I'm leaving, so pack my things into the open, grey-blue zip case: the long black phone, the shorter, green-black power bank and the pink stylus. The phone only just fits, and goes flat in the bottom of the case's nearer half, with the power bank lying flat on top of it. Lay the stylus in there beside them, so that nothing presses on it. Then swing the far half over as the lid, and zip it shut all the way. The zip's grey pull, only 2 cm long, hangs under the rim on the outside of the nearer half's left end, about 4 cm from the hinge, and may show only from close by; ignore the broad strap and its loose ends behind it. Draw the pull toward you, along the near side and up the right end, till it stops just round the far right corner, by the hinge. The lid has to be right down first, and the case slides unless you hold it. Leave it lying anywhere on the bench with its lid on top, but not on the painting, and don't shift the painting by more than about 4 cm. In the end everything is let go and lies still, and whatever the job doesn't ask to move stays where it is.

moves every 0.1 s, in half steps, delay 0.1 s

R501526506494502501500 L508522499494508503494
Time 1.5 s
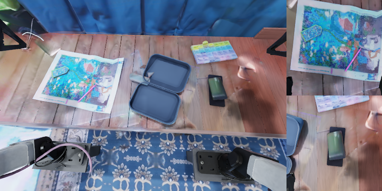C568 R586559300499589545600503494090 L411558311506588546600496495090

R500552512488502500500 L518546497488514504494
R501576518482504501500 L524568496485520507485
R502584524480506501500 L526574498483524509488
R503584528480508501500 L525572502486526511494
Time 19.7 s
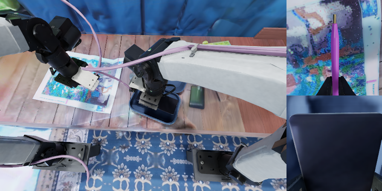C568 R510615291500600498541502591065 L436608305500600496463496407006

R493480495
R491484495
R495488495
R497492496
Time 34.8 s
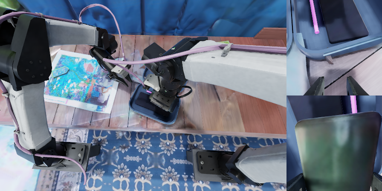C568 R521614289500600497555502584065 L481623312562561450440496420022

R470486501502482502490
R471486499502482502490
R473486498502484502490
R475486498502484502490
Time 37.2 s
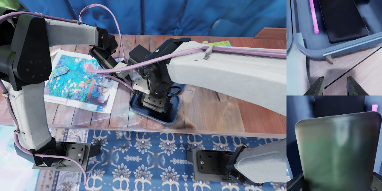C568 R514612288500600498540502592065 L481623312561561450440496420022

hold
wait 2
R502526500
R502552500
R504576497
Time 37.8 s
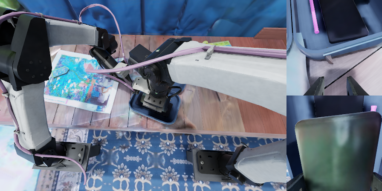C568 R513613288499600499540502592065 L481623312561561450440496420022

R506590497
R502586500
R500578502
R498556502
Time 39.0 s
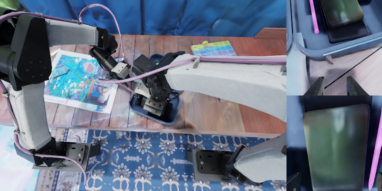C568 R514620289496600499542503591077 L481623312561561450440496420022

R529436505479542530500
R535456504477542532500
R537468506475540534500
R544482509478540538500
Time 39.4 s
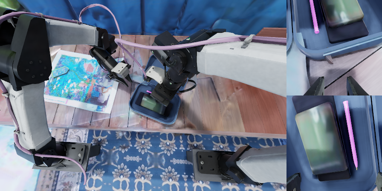C568 R520610294481598497559514579077 L481623312561561450440496420022

R546490509478538540500
R547496513483538541500
R542494523487536545500
R541494530489536546500
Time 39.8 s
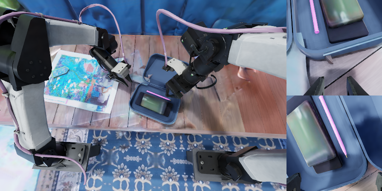C568 R530608297464593495572531562077 L481623312561561450440496420022

R542492534492534548500
R540492534494532548500
R540492534494532548500
R540496534496532549500
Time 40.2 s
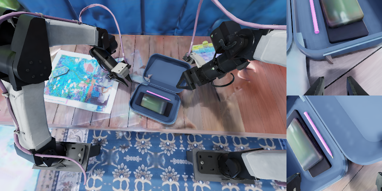C568 R540607303447585503577546544077 L481623312561561450440496420022

R540500534494532550500
R536510537494530550500
R533514539494530550500
R514512526496520539500
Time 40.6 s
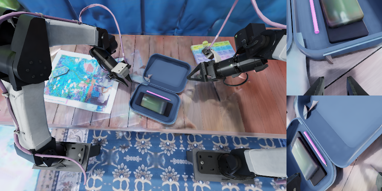C568 R549607310434574514574561529077 L481623312561561450440496420023

R508514523498520537500
R504514524498518535500
R506518525498520535500
R508518523497518531500
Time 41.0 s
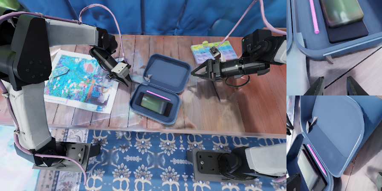C568 R553608315427564522568570521077 L481623312561561450440496420023

R503516518499514529500
R497514517500510524500
R496516513500510524500
R496518511498510523500
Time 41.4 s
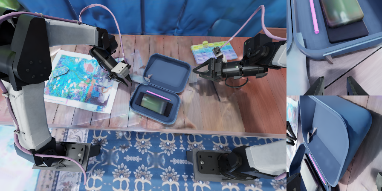C568 R555610318424558528564575517077 L481623312561561450440496420023

R498518511498510523500
R500518512497510521500
R497514509497508519500
R496510503497504517500
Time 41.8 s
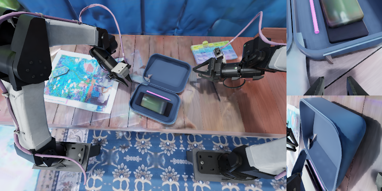C568 R555612320422554532561578515077 L481623312561561450440496420023

R493508497498502514500
R493508495496500513500
R493510493496500513500
R493510493496500513500
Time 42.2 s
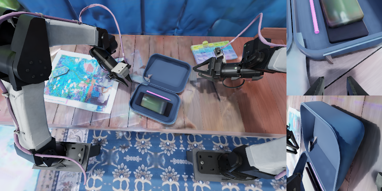C568 R555612321422552534559579514077 L481623312561561450440496420023

R495508493496500511500
R497504496497500507500
hold
hold
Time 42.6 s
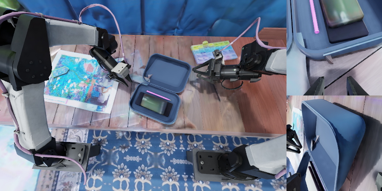C568 R555613321419549533556582513077 L481623312561561450440496420023

hold
hold
hold
R481514509
R460526517
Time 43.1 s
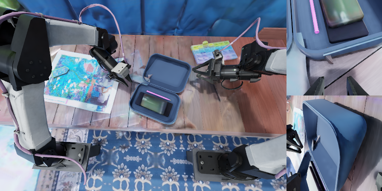C568 R554613321419549533555583513077 L481623312561561450440496420023

R441538526
R428546530
R451534532503504495500
R465528534505506493500
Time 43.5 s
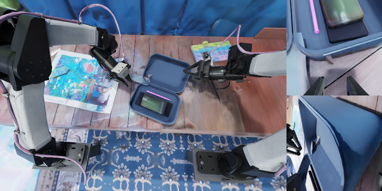C568 R545618322417548530553584512077 L481623312561561450440496420023

R471524535507508493500
R482520527505506493500
R489516518503506493500
R499492508516498487500
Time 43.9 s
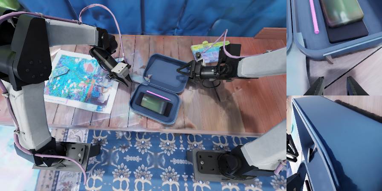C568 R540621325417547531553584512077 L481623312561561450440496420023

R502474500530490483500
R500462490541482477500
R500450486549476476500
R497446484552472473500
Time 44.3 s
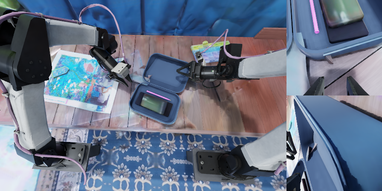C568 R540620325418548532555580522077 L481623312561561450440496420023

R497448480552470473500
R496450474554470473495
R493450471554470473495
R491452467555468475495
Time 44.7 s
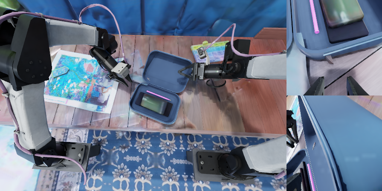C568 R541613322419548532558567547074 L481623312561561450440496420023

R490454463553468475500
R487458460553468475500
R486460454553468475500
R484462450553468475500
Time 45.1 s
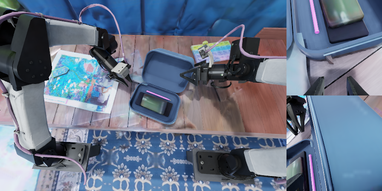C568 R540608317419548533556547568071 L481623312561561450440496420023

R483466448551468475500
R481472444550468473500
R480476442548468474500
R484484442548468474500
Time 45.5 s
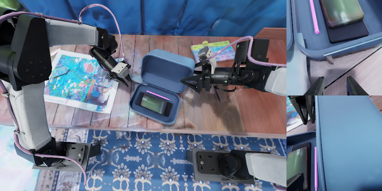C568 R539603310419548532548523585071 L481623312561561450440496420023

R489490445548470474500
R492500449548470474500
R492506451548472474500
R491512455548472474500
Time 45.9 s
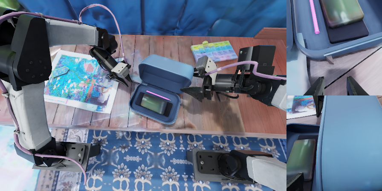C568 R537601302418548531535498594071 L481623312561561450440496420023

R489516457548472474500
R486520466550472473500
R485522470552472473500
R483524472553474475500
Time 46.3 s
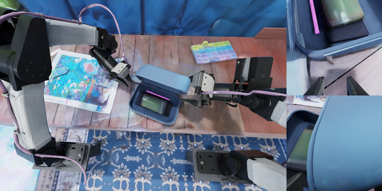C568 R535604296418550529519476595071 L481623312561561450440496420023

R481522473555474475500
R485526470557474474500
R487530470557476474500
R494540475547482480505
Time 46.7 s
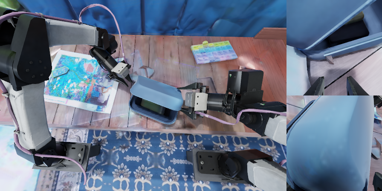C568 R532609289418551527502455589071 L481623312561561450440496420023

R499548484538490484505
R525528492529496489500
R548506494523500492500
R548482496505510495500
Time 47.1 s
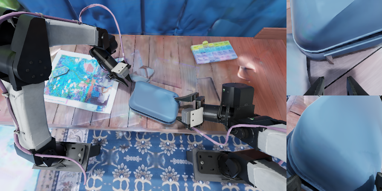C568 R533616284420553528493445583075 L481623312561561450440496420023

R532476483485512496500
R510478474465514498500
R504480477455522497500
R506486477447528497495
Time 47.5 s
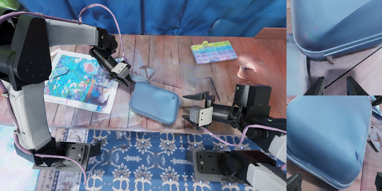C568 R538612283422554532498447585075 L481623312561561450440496420023

R509490478444532495495
R511490482442536495494
R511490482444536493500
R513488482444536493500
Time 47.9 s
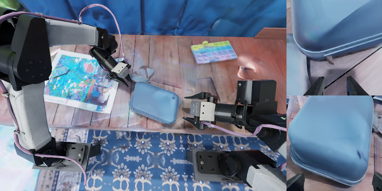C568 R538609280426561528510469594069 L481623312561561450440496420023

R514486484446538493500
R514486484446538493500
R511486482446538493500
R510488484448538490494
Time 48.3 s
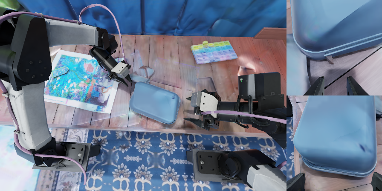C568 R539605278430567523524493597068 L481623312561561450440496420023

R508490487448538490494
R507494491449540488500
R505494493451542488500
R502496498457544485500
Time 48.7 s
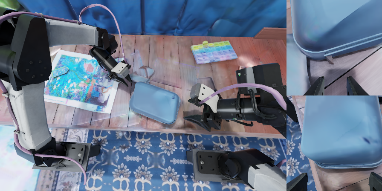C568 R538603275434574516539516590062 L481623312561561450440496420023

R500496502459546484500
R499498508461548482500
R498500514462552480500
R495502517466552479500
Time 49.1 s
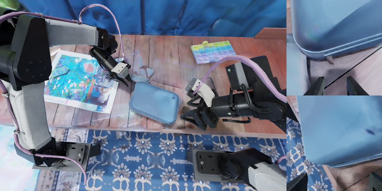C568 R535602274441580510556532576062 L481623312561561450440496420023

R495502519468552479500
R495502521470554477500
R494502523472554476500
R494500523474554476500
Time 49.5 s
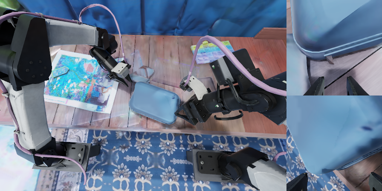C568 R532603276449586506573539556062 L481623312561561450440496420023

R494502523474554478500
R494500523476554478500
R494500523478554475500
R494500523482556475500
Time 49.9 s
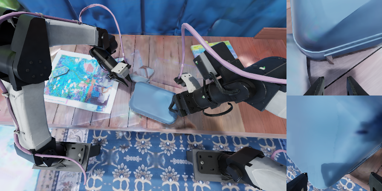C568 R528603278458591502587539531062 L481623312561561450440496420023

R494500523484556474500
R493500521488558474500
R494500523489558471500
R494500523493558471500
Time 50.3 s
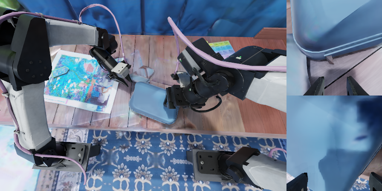C568 R524604281468595500594532504062 L481623312561561450440496420023

R496500525495558468500
R498500525497558468500
R498498525497558468500
R507496517500544474500
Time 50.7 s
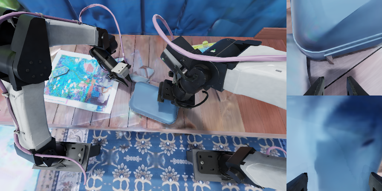C568 R518605284478598501595522478062 L481623312561561450440496420023

R509496515500540476500
R510496513502536475500
R505496515502536475500
R505496515502536473500
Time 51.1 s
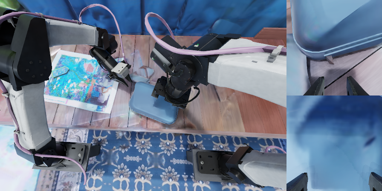C568 R516606286486599500591513460062 L481623312561561450440496420023

R507496515500536474500
R508496513500532476500
R513494508503522479500
R519492503505514483500
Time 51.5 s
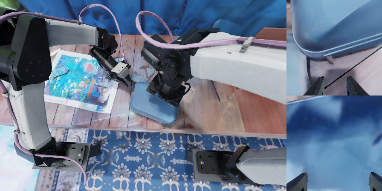C568 R513607289492600499584506446062 L481623312561561450440496420023

R521492503506506485500
R519492505506504487500
R517490505508502487500
R517490505508500487500
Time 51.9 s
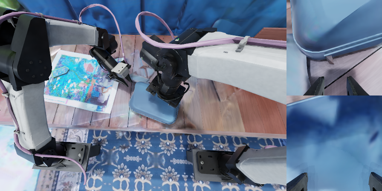C568 R514607288494600498581504442062 L481623312561561450440496420023

R513492506506500489500
R511494504505500493500
R509498503
R504498501
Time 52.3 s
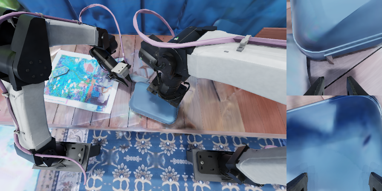C568 R515606289499600501581501442062 L481623312561561450440496420023

hold
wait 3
R500508502 L510512498
R501514506500496502500 L515522495
R501520508 L519530495500498500500
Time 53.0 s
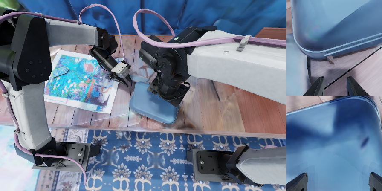C568 R516606289500600501581501442062 L481623313562561451440496420023

R501520508 L517528493
R501524504 L518526489
R501526504 L517520493
R503530504 L519518491
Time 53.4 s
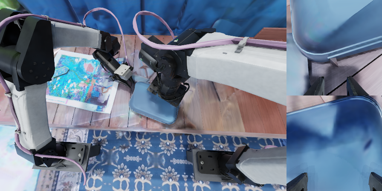C568 R515608289499600502582502443062 L484626312561562451440497420023

R501526504 L515516491
R501528506 L516514489
R501532504 L516514487
R503534504 L516514487
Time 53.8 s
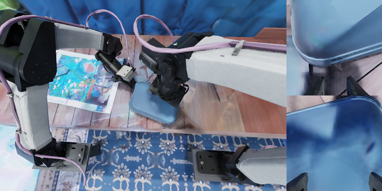C568 R515609290499600502582502443062 L486627312561563452440497420023

R502528502 L514512488
R502526502 L509508492
R504526501 L505506493
R504526501 L505506493495496497500
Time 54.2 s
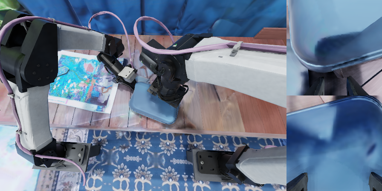C568 R515610290499600502582502443062 L487628311561563452440497420023

R504526501 L505506493495496497500
R504526499 L505504493
R504526499 L506500497
R504526499 L506498497
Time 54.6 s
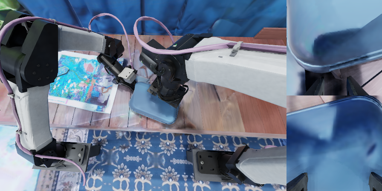C568 R515610290499600502582502443062 L487629311562562452441496419023

R504526501 L504500497
R504526501
R504526499
R504526499
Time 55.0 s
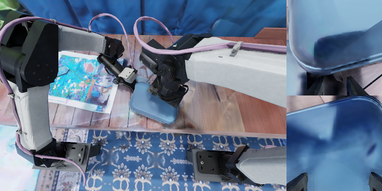C568 R515610290499600502582502443062 L488629311563561452441497419023

R504526499
R504532499 L502496500502498500490
R504538499 L504492499502496500490
R504542499 L504490497504492499494
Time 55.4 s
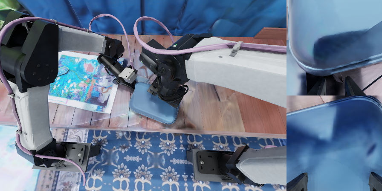C568 R515610290499600502582502443062 L488629310563561452442496419016

R504548501 L504486499506488499500
R504548499 L504484499508484499500
R504548499 L501482496504484499500
R504548499495500497500 L501482492502486500500
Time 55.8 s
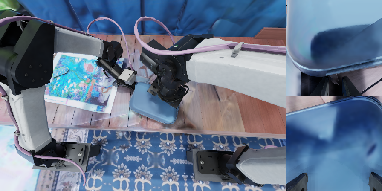C568 R516610290498600503583503444062 L488630309566561456447497415013

R504548499495500497500 L500480488502488500500
R504548499495500497500 L497480482502488500500
R504548499495500497500 L497478480502486502500
R504548501495500497500 L497478480504488501500
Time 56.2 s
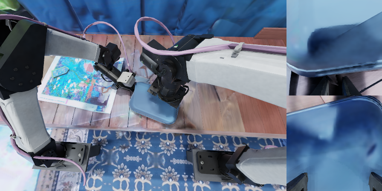C568 R516610290498600503583503444062 L487630306569560460453496412013

R504548501495500497500 L497476482508488501500
R504548499495500497500 L497476482510488500500
R504548501495500497500 L497474482510488500500
R504548499495500497500 L498474486512488500500
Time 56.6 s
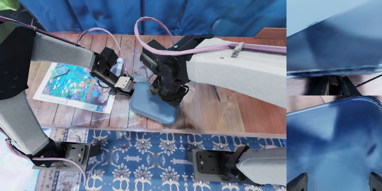C568 R516610290498600503583503444062 L485630300571561463459493409013

R504548499495500497500 L498474486512490500500
R504548499495500497500 L496474490514488498500
R504548499495500497500 L497474496512486498500
R504548501495500497500 L500474500512486496500
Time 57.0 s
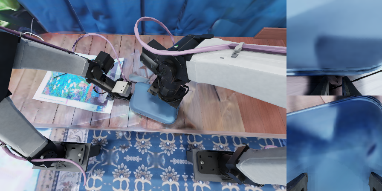C568 R516610290498600503583503444062 L483629295572562468464493407013

R504548501495500497500 L502476502512488496500
R504548499495500497500 L503476508513484496500
R504548499495500497500 L504476512513482496500
R504548501495500497500 L504476513513482496500
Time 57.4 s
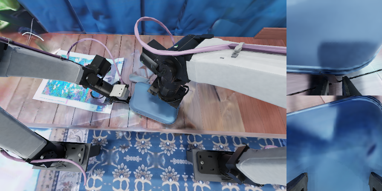C568 R516610290498600503583503444062 L482628292574561472471491405013

R504548499495500497500 L507476515514482498500
R504548499495500497500 L507476517516482497500
R504548499495500497500 L507476517516482497500
R504548501495500497500 L507476519515482495500
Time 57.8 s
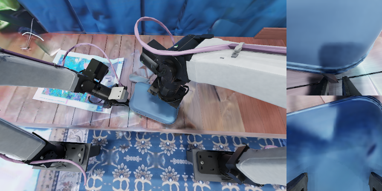C568 R516610290498600503583503444062 L481628289576561477479490403013

R504548499495500497500 L510476523515480495500
R504542499495500497500 L510476523517480495500
R504536499495500497500 L510476525518478497500
R504530501495500497500 L508476525518478497500
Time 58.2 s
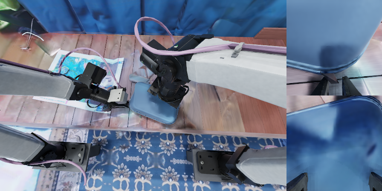C568 R516610290498600503583503444062 L481627287578561483487490401013

R504524501495500497500 L509476527518478497500
R504524501495500497500 L508478523515482495500
R504526499495500497500 L508480521515486495500
R504526499495500497500 L507482517514488498500
